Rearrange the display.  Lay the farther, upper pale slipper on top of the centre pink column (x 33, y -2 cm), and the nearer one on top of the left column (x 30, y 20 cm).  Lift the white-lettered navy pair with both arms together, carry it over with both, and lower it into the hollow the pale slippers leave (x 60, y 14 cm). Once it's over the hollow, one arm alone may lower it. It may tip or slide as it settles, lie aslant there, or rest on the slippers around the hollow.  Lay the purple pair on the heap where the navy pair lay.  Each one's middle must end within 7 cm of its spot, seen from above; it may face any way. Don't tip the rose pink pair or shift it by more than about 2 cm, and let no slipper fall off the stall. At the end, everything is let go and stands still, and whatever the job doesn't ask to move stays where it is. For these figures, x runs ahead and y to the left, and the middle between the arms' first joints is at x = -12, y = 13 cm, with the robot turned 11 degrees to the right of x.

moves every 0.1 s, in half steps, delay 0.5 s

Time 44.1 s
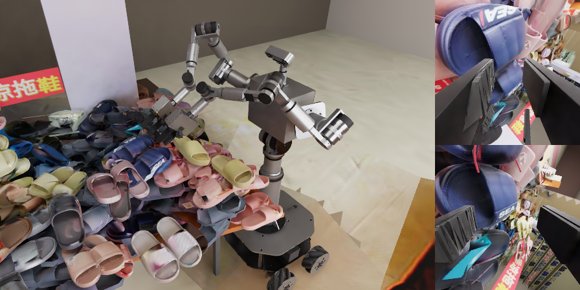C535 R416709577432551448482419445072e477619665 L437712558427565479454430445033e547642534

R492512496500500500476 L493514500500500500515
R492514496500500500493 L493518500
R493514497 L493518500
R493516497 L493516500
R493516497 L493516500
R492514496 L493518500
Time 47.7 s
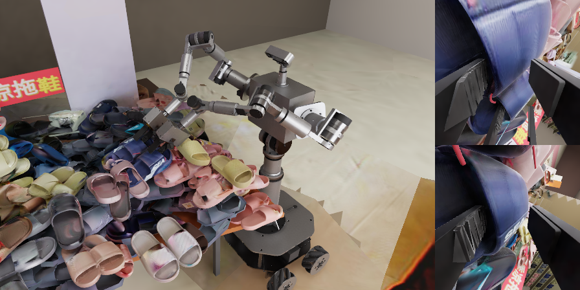C535 R406720570432551447481418445049e470628656 L426726555427565479455430444048e540658535

hold
R497492495497500502494 L496492498494500506494
R493484493494500506494 L494484494491500511494
R489478491491500508488 L494476492484500515488
R487474487488500510488 L492470488476500518488
R486472485488500510488 L490466488473500520488
R487470484488500510488 L488464486474500522488e501500523
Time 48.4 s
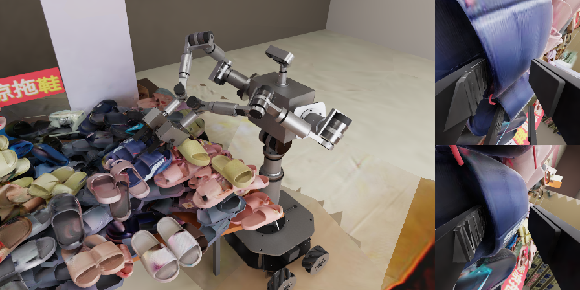C535 R406720570432550447482418446046e469628656 L425726555426563478456429445044e540658537

R486466483487500509488 L487464487476502518488e498508508
R485466481488500508488 L487466487479502516488
R487470484493500507489 L488470486484500513490
R490474485495500503491 L490472488489500509492
R490476488497500502493 L492478491493500504494e495510482
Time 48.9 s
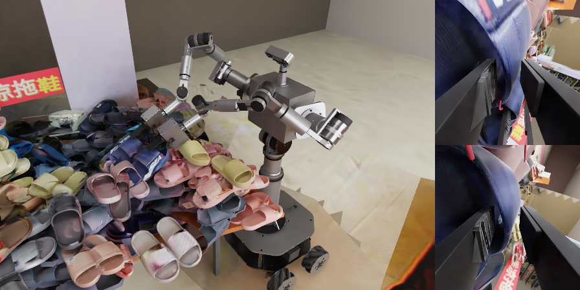C535 R402714567428539443489412454027e469629655 L423719552417546467468414460025e541655543

R492480491498500501494 L493482493494500502495e491510472
R501476497496502501495 L500480500497500502495
R508470504492502503495 L507476503495500503500
R525462510491500504495 L523466509493500504500
R540456514491500504504 L539460515493500504500e517460496
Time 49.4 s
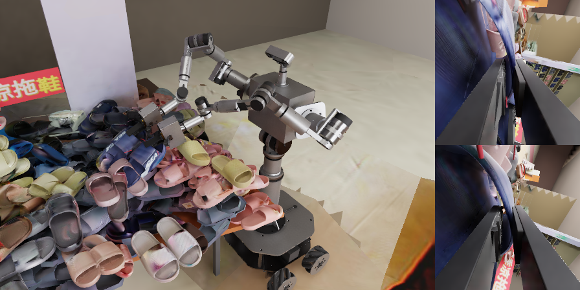C535 R399706562426530440495409459009e469630654 L420709548412529461481405474006e542655546

R553448496491496501500 L552452502493498504504e523448487
R561442479491494501500 L560448489495496503500
R560440468491492501500 L560444475494492502500
R560444456496490501500 L562446467497490502500
R552448459496492501500 L556452468498492501500
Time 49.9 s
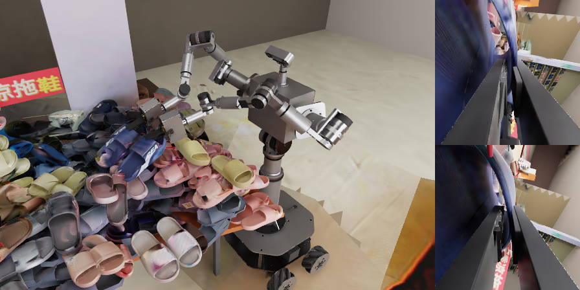C535 R402699564424526440499408462008e472627656 L423702550411524460484404477005e543651544

R548452461493492500500 L550458470497492499500
R538464470494494499500 L538466475498494501500
R529470479497496499500 L529474483498496501500e528468506
R516484487 L516488492e517482511
R505494497 L503496498
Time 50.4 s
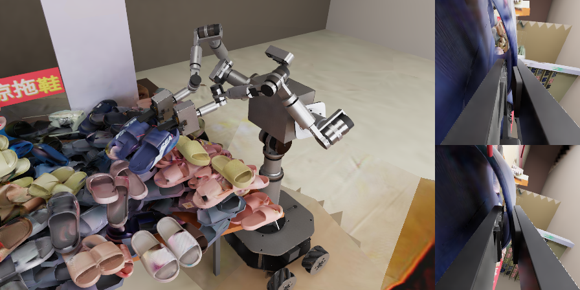C535 R418684556429522433504406466008e481620659 L441687543414520453489403480006e552636541

hold
hold
R505502489498498497500 L505506489
R510508479 L511512481501498497500
R511510476499500496500 L513512480
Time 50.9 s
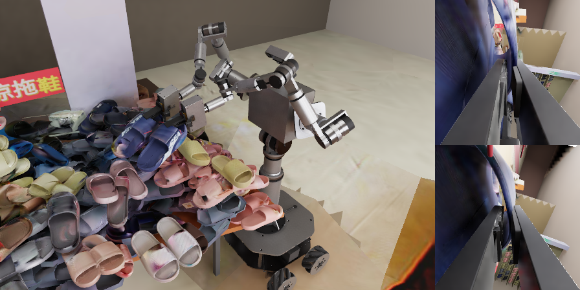C535 R424678551431520430506406467008e484619659 L447681539416519449490402480005e558628540

R512510478 L513512480502498496500
R513508477499498496500 L512512478
R512508475 L513512480501498497500e509490499
R511508476499498496500 L513512480e510490501
R510508482 L511508483501500497500
R510506482 L511510483499500496500
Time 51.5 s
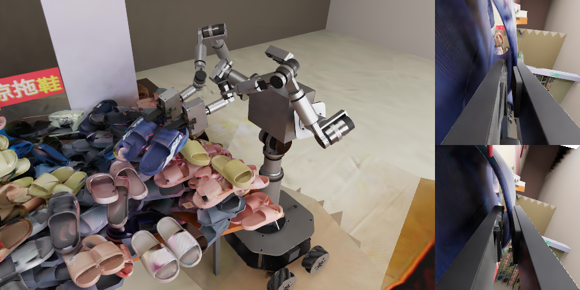C535 R427681547432522430505406466008e485621657 L450683535417520448489403479005e558628538

R512508478499500496500 L511512481499498496500
R513510477 L512512478
R512510475499498496500 L512512478502498496500
R511510476 L513514480
R512508478499498496500 L513512480501498497500e509492499
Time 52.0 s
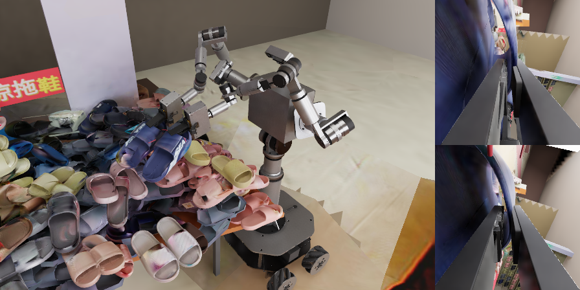C535 R429683541434524429504407465008e485623653 L452686530418522448488403477005e560626535

R513510477 L513512480e509492499
R510508482 L511508483499500496500
R510508482499498496500 L511512483
R512508478 L511512481501498497500
R511510476499500496500 L511512481
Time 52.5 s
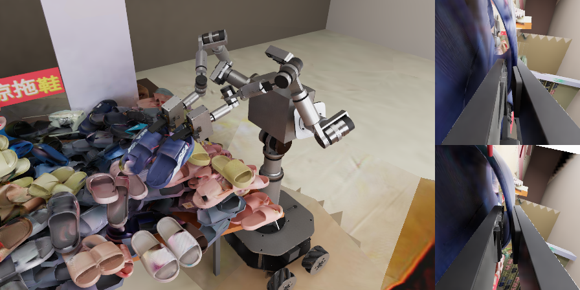C535 R432687535436527428502407463008e485627649 L456689524420526446486404474005e561625532

R512510475501498494500 L511514481502498496500
R511510476 L513514480
R512510478499500496500 L513512480499498496500
R512510478 L513514480
R508506480499500496500e487516492 L509510485501500497500
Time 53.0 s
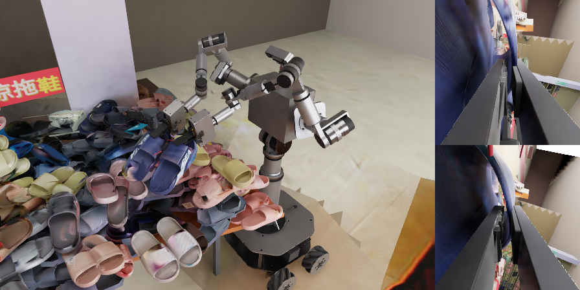C535 R435689530438529427502408462008e485630646 L459691519421527446485405474005e563624530

R507510481498498494500e481518493 L506514484502500496500
R504516481500498493500 L505518482503498493500
R504518481501498494500 L505520482503498493500
R506516480500498493500 L505518482501498494500
R506516480503498493500 L508518483501498494500
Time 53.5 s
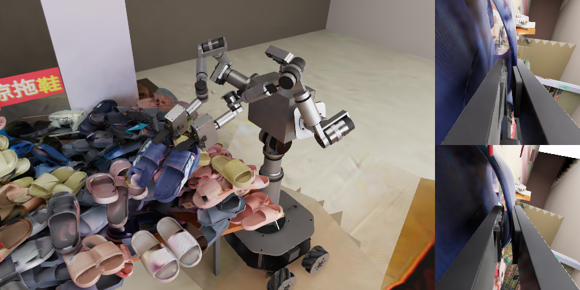C535 R438692524439532427500409459008e484634642 L462694514422530444484405472005e564623526

R505516478501500494500 L506518484503498493500
R505518478500500493500 L505520482503498493500
R505516482500498493500 L506518484
R502516484501498494500 L502518489502500496500
R497520485503500493500 L500522488503498493500
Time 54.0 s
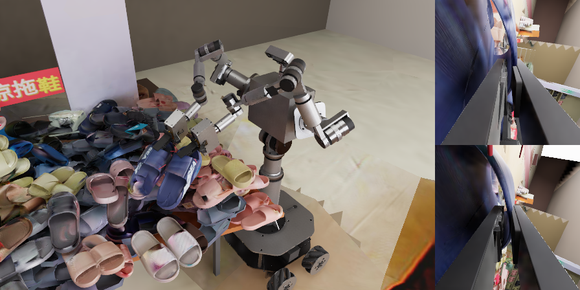C535 R439697518443537427498410457008e481640639 L463699508425535444481407468005e564624522

R497522485502500492500 L500524488503498493500
R499522484500498493500 L498524489503500493500
R499522484502498492500 L500524488503498493500
R498522487503498493500e483532492 L500524488503498493500
R498522487502500492500 L500524488503500493500
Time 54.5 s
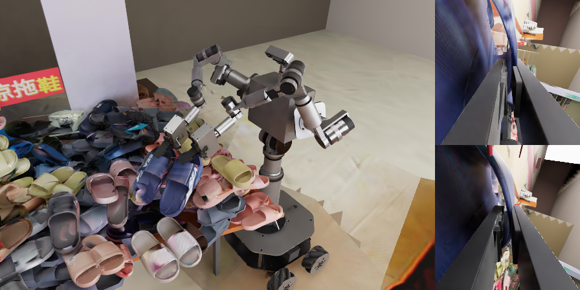C535 R440702514445541427495411454008e479646636 L464703505427539444478409465005e563625519

R499522484502500492500 L501522490503500493500
R500522488500500493500 L500524493501500494500
R499524491 L498526494501498494500
R499524491499500496500 L499528496
R500526493501498494500 L499528496501500494500
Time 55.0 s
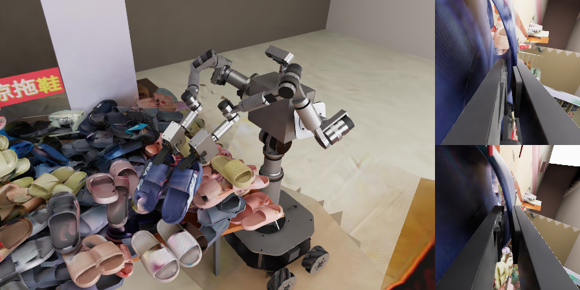C535 R439709510449546428493414450008e476653633 L463709501431545444475412460005e562628516

R500524493 L499528496
R499524491499500496500 L499528496501500494500
R499524491 L501526497
R500520493499500496500 L501524497
R501518494 L501522497501500497500
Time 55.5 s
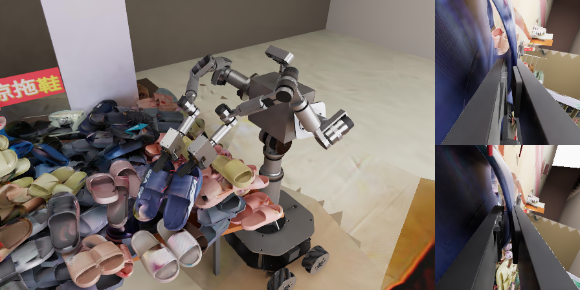C535 R438716507451549428491415448008e475660631 L463715499433549444473414458005e559631515

R501518497499500496500 L500522500
R501516497 L500520500
R501512497 L500518500499500496500
R501512497 L501516502
R501512497e493516500 L501516502
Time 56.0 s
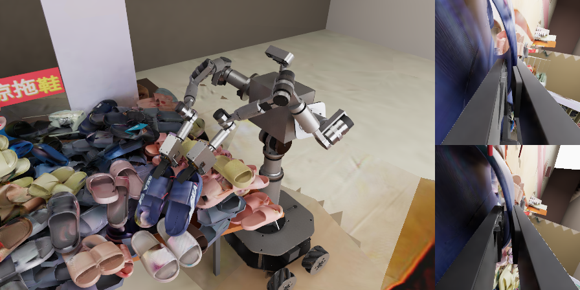C535 R438722506453551428489416447008e475665629 L463721498435551444471415456005e557634514

R501510497499500496500e491514501 L501516502
R499508498 L501516502
R501506497 L500512500
R501506497 L501512502
R502506499 L501512502
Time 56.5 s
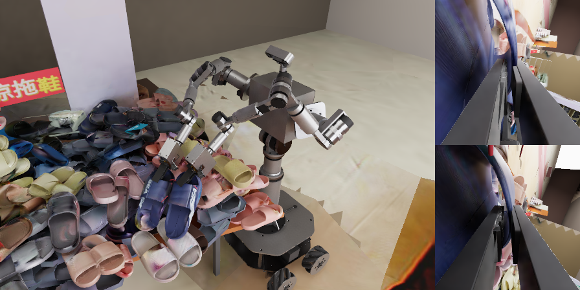C535 R438726505454552428489416447008e475668629 L462724497436552443470415457005e555636514

R501504497 L501510502501500497500
R501504497 L504512502
R502504499 L503512501
R502504499 L501510502
R502504499 L502510503
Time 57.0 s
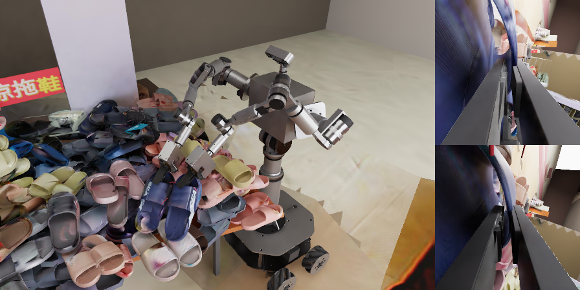C535 R437729505455553428488417446008e474671629 L462727497436551443469415458005e554637514

R501502497 L504510502
R501502497 L503510501
R503502498 L503510501
R502502499 L502510503
R502504499498500497500e491510504 L502510503503498498500
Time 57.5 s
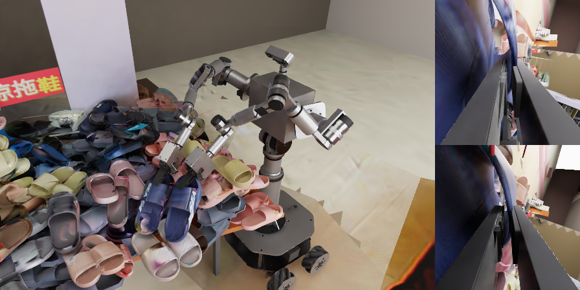C535 R437730505455553428488417446008e474672628 L462728497436551443468415459006e553638515

R502504499e492510503 L504512502
R501502497 L504512502
R502502496 L503512501
R503502498 L503510501
L504508502
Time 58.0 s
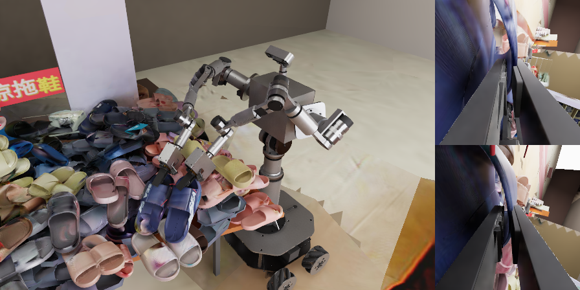C535 R437731505455553428488416446008e474673628 L461729497436552443468415459006e553639515

L504506502
L504506502
L504506502
R503498498 L502506503
L504506502
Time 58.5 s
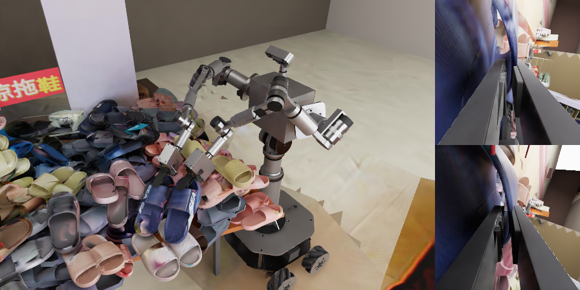C535 R437733505455553428488417446008e473674628 L461730497436552443468415458006e552640514

L504506502
L501506502
R502510499499502496533 L504520502511498495534
R502522499501502494533 L505532504521498491534
R502528499503500498509 L501530502521500491511
R502520499 L501520497513500494500
R514488522514500493500 L520486513508500497500
R526462543529500486500 L539460530
R518436534515500490500 L524444518
R505426523 L509440503
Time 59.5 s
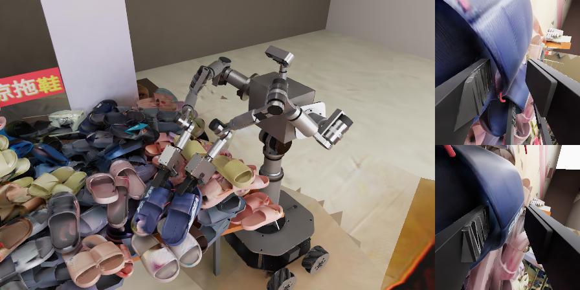C535 R437735504456554428486417446041e474675628 L463737499440562449463422449040e553641511

R500420533 L511434498
R500412543 L514428496
R502410554 L518426495
R505412562 L523428495
R505414569 L523428492
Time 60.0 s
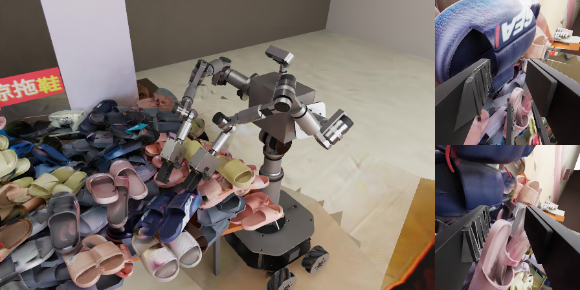C535 R442728511460566436480426436041e472668630 L468731502442566453461426445040e558635507

R504416572 L524432493
R501416574 L524434493
R505418573 L524432493
R506424570 L524436493
R505430566 L524444493
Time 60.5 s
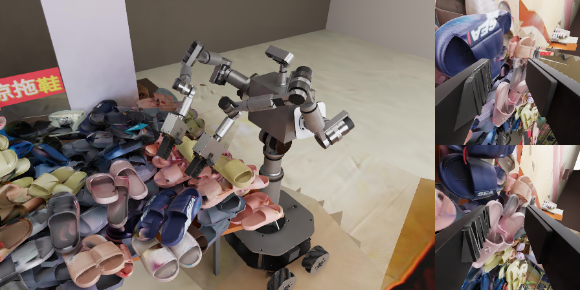C535 R443706525460566436480426436041e464648644 L474712500442566452461426445040e570626503

R504460536 L512468497
R502488506 L501490502
hold
hold
hold
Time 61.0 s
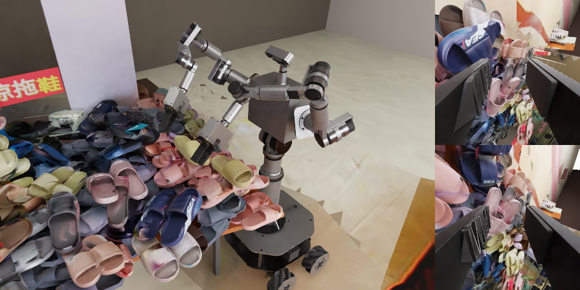C535 R445684547460566436480426436041e459633662 L481693498442566453461426445040e581620499

R495504503e497502499
R486516512506504498500e495508496
R473534525516510495500e491516487
R464550536522516493500e490524481
R459562551528518491500e487530477
R462574563533518488500e483536475
R466582575538520485500e484540472
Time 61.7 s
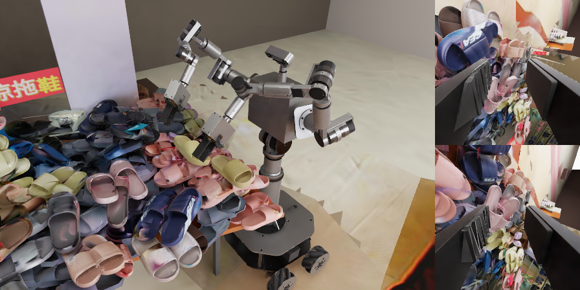C535 R444683548460566437480426436041e458631665 L481691498441565453462426444040e584619499

R473584590543522481500e483546471
R487582600545520478500e484550472
R500578605547518474500e483550475
R511568608546518472500e486552476
R522556606545516470500e486552478
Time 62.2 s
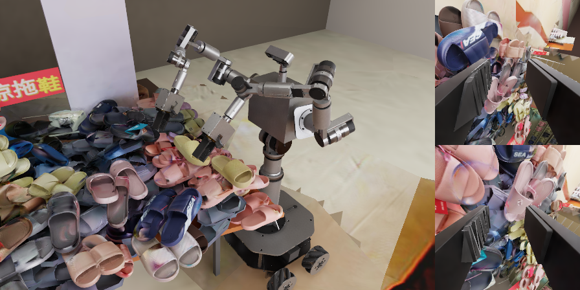C535 R434699563458583463463447424041e455638661 L481691498441565453462426444040e584619499

R527544599541514468500e488550482
R529532588537512469500e488544486
R530522578535510472500e491540487
R528514561528508477500e495534489
R520506542518504481500e496524493
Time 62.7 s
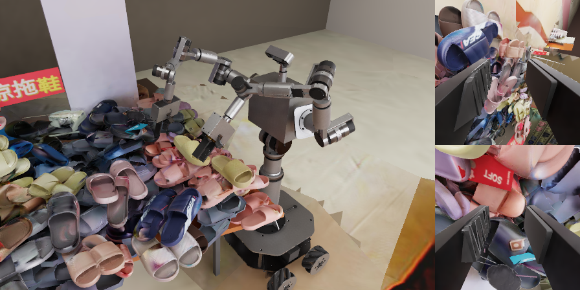C535 R433720595480597516440500420041e450652654 L481691498441565453462426444040e584619499

R513502523509502489500e496514498
R504502507e497504499
hold
hold
hold
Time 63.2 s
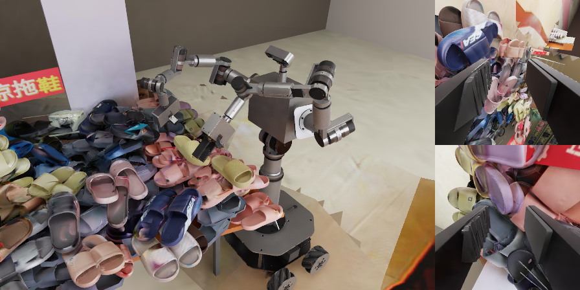C535 R440725614504590543437535431041e448661650 L481691498441565453462426444040e584619499

hold
R501508502500500500507
R504516502500500500507
R504518502
R502518503
R502518503
R502518503
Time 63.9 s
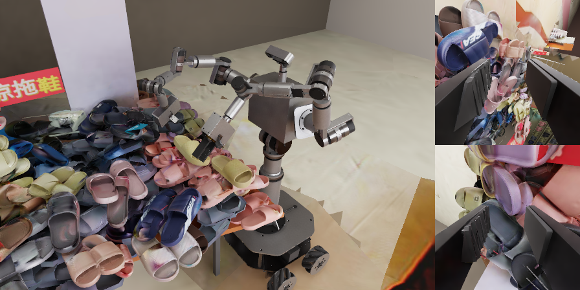C535 R442726615507589545438539432045e447663650 L481691498441565453462426444040e584619499

R502518503
R502518503
R504518502502502499500
R504518502
R502518503
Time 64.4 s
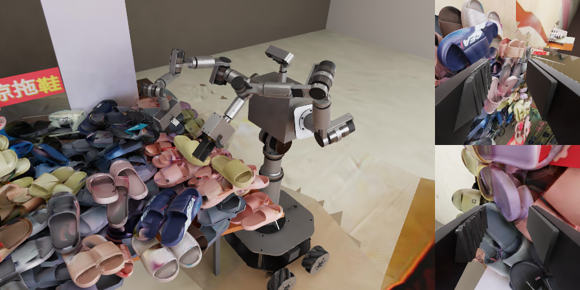C535 R442730616507589545439539432047e446665651 L481691498441565453462426444040e584619499

R502514503
R501514504
R500514507
R501514509
R503514508
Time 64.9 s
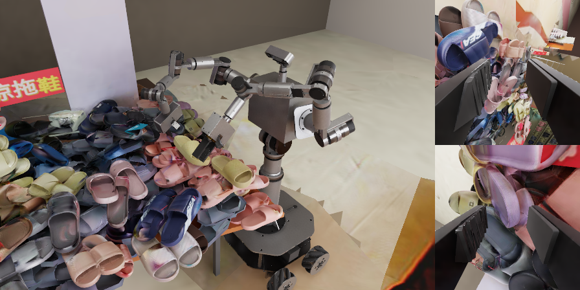C535 R443735616508589545438540432047e445668652 L481691498441565453462426444040e584619499

R502512506
R502512506
R502510506
R501508504
R501508504
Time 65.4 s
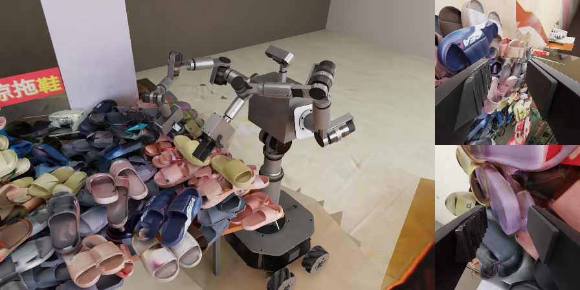C535 R444739618508589545438540432047e443669653 L481691498441565453462426444040e584619499

R501508504
R499506503
R499506503
R501506504
R501504504
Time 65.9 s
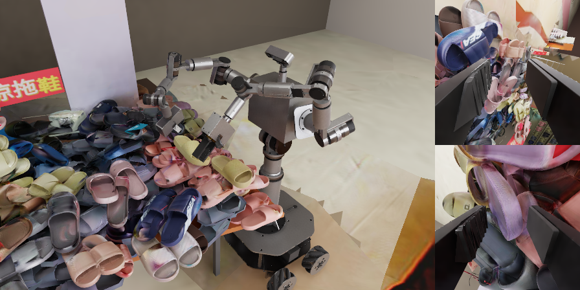C535 R444742619508589545438540432047e442670655 L481691498441565453462426444040e584619499

R501504502
R501504502
R499504503
R499504503
R501504502
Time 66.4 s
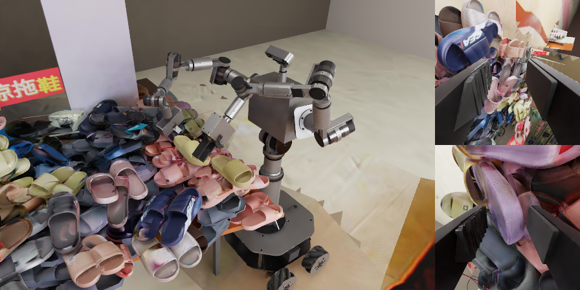C535 R444744620508589545438540432047e441671656 L481691498441565453462426444040e584619499

R501504502
R499506503
R499504503
R499504503
R501504502
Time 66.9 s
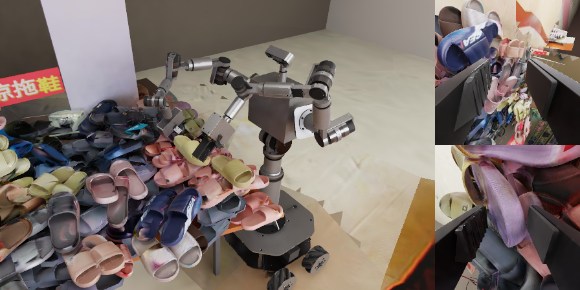C535 R444745621508589545438540432047e440672656 L481691498441565453462426444040e584619499

hold
hold
hold
hold
R499500498500500500493
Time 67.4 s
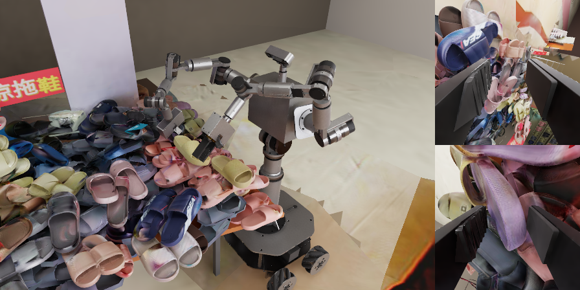C535 R444746621508589545438540432047e440672657 L481691498441565453462426444040e584619499

R496502498500500500493
R499502498499500498485
R499502498499500498485
R496500498500500500485
R498500497500500500485
R498502497501502502485
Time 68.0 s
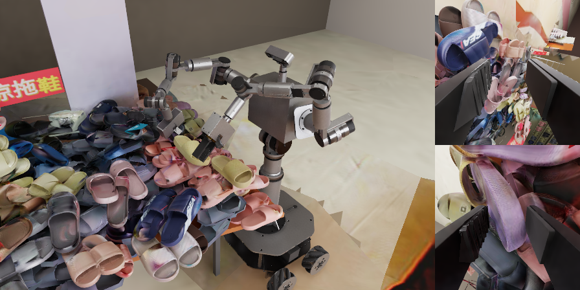C535 R444746621508589545438540433042e440672657 L481691498441565453462426444040e584619499

R498502497501502502485
R513488508500502500493
R529474519500502500493
R535466527501500502493
R535464532501500502486
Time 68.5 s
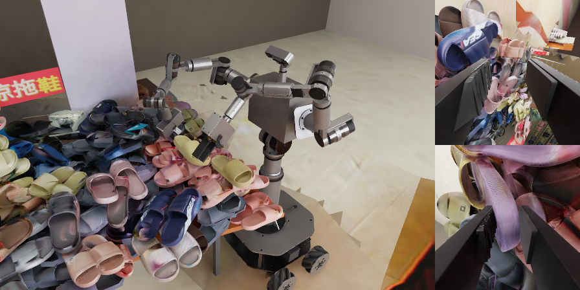C535 R444746621509589545440541432025e440672657 L481691498441565453462426444040e584619499

R537458538500500500487
R534452545498502501488
R516434539498500501489
R502416532500500500490
R492404520499506498491
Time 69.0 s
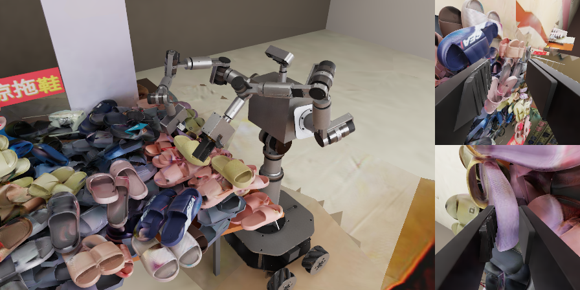C535 R450741625508589545438540432021e438669661 L481691498441565453462426444040e584619499

R483398511501512497495
R488410503501522494495
R493426500501528490494
R493436497502532489490
R495442496504532488490
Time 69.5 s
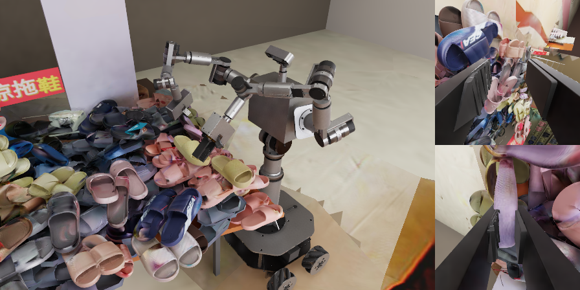C535 R455724635509589545437541433014e436660669 L481691498441565453462426444040e584619499

R497450495502532489490
R497458495500532488490
R497466495498530487490
R496470493500530486490
R496474493500530486490
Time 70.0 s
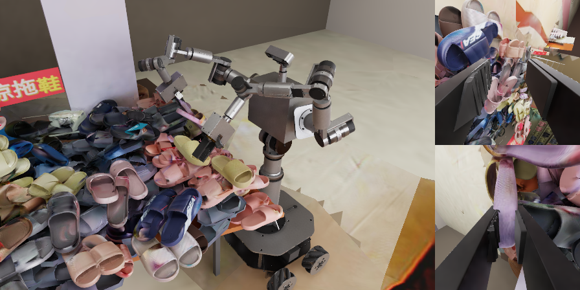C535 R452702637527586544426547452014e438654671 L481691498441565453462426444040e584619499

R496478493497532485490
R496480493497532485490
R494480494498530487490
R496480493497530488490
R496480491496530486490
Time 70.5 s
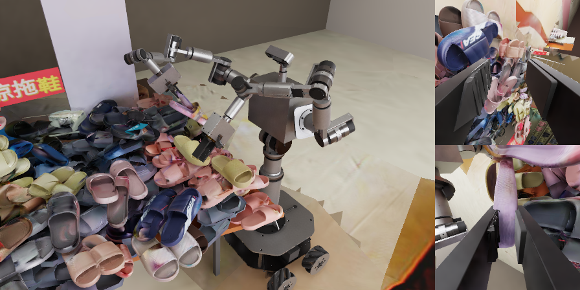C535 R451691635550580532421558479014e438654673 L481691498441565453462426444040e584619499

R495480489496530486490
R497482488495532489490e489498545
R497480485493532490490e489496553
R498480482494532492490
R498482479493532493490
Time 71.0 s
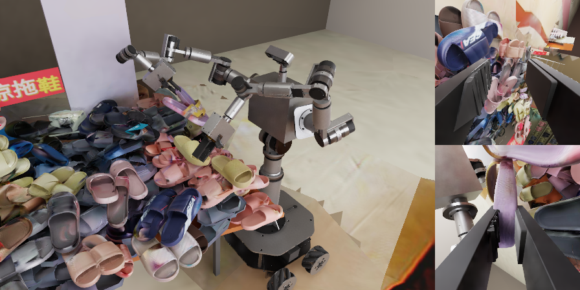C535 R451685633567573511426568501014e434655680 L481691498441565453462426444040e584619499

R500480478491530494490
R500480478491532494490
R500480478491532494490
R500482478492532496490
R499482477492532496490e499512556
